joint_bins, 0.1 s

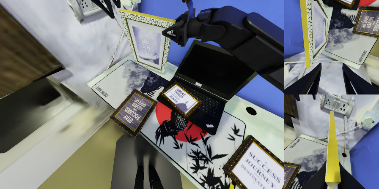R joints -62 44 58 -104 -60 12 33, 615 -72 325, 55 77 -33, 84 -48 27, 15. L joints 107 -32 -89 76 81 -70 -67, 607 116 396, 24 -25 -94, -85 40 -33, 44. Torso joints 80. Base. Camera 219 25 494, 50 1 -86, 0 -100 -1

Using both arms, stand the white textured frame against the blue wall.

127 128 127 136 125 130 128 0 128 128 128 128 128 128 128 115 128 128 128 128
